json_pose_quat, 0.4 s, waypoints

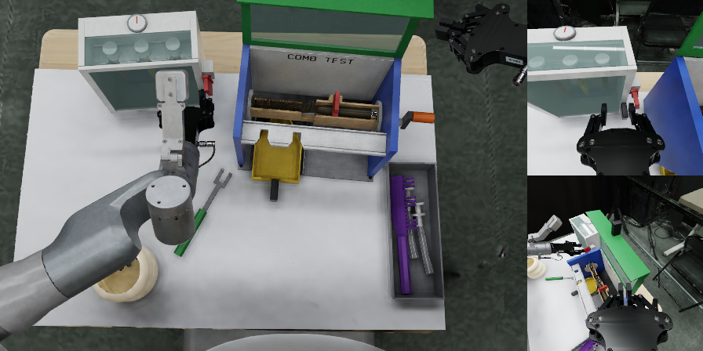R 509 -192 401, 47 73 -49, 84 -54 0, 5. L 498 167 174, 84 1 -54, 2 -100 0, 37. Camera 176 40 1036, 22 0 -98, 1 -100 0
{"right": {"position": [0.509, -0.192, 0.401], "rotation": [0.240, -0.758, -0.413, -0.444], "gripper": 0.005}, "left": {"position": [0.498, 0.167, 0.174], "rotation": [0.003, -0.878, -0.008, -0.478], "gripper": 0.037}}

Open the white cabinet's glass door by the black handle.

{"right": {"position": [0.508, -0.192, 0.401], "rotation": [0.240, -0.759, -0.413, -0.443], "gripper": 0.004}, "left": {"position": [0.487, 0.154, 0.144], "rotation": [0.002, -0.909, -0.002, -0.416]}}
